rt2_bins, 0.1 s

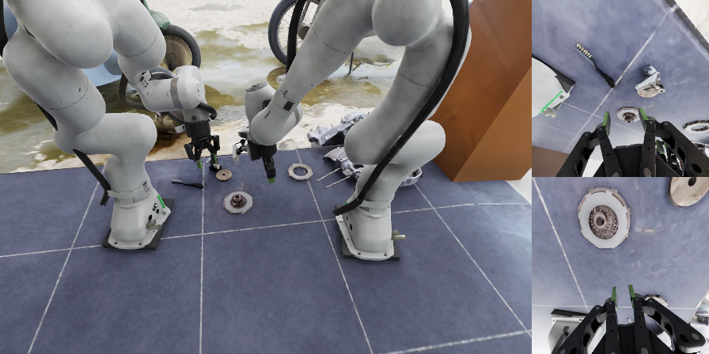R 131 -60 79, -9 -14 -99, 96 25 -12, 28. L 172 182 100, -35 -14 -93, 75 -63 -19, 62. Camera -610 -80 788, 72 4 -69, 5 -100 0

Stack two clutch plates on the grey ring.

0 140 114 128 130 123 97 174 138 130 129 126 115 100 74
